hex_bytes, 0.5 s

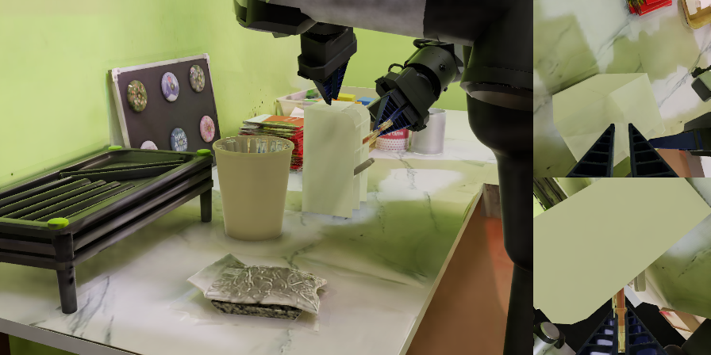R 201 244 1149, -64 46 -62, 63 77 -7, 8. L 113 180 1140, 7 85 53, 64 -44 62, 16. Camera 383, 0 28 96, 100 -1 0

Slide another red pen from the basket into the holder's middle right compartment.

7F880580480F816804C68800800800800800800DBA
